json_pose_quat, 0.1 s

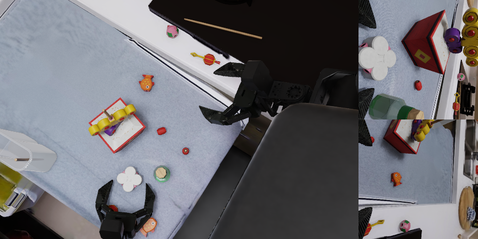R 268 -217 163, 81 15 -57, 17 -98 -2, 95. L 316 68 8, 42 -80 -43, -88 -47 -1, 95. Camera 176 27 926, 12 -19 -97, -84 -55 0
{"right": {"position": [0.268, -0.217, 0.163], "rotation": [0.048, -0.884, -0.074, -0.460], "gripper": 0.095}, "left": {"position": [0.316, 0.068, 0.008], "rotation": [0.275, 0.722, -0.437, 0.460], "gripper": 0.095}}

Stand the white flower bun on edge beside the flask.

{"left": {"rotation": [0.275, 0.722, -0.438, 0.461], "gripper": 0.090}}
